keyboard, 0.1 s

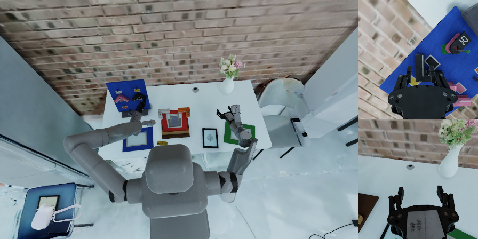R 271 1000 607, -28 28 92, 96 -1 29, 70. L -266 1050 705, 8 32 94, -69 70 -18, 38. Camera 1220, -1 88 47, 100 1 0

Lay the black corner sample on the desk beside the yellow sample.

L> w1
